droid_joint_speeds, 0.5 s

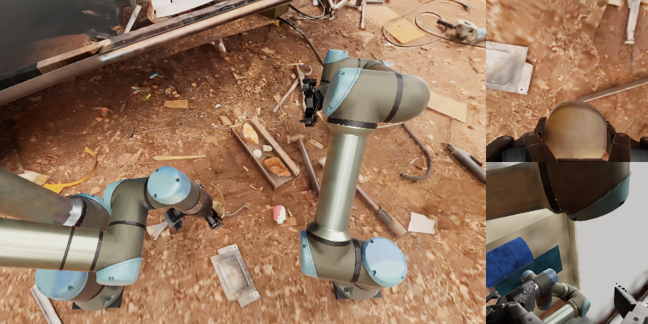R joints 78 -43 72 3 -66 -74, 435 -240 326, -67 55 50, 65 11 75, 88. L joints 0 -108 140 -136 -81 -30, 175 39 144, 16 -22 -96, 85 53 2, 62. Camera -126 -39 936, 52 -2 -86, -3 -100 0

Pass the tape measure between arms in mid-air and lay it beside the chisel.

[0.00, 0.00, 0.00, 0.00, 0.00, 0.00, 0.00, -0.07, -0.26, 0.32, 0.34, -0.29, -0.06, 0.74]
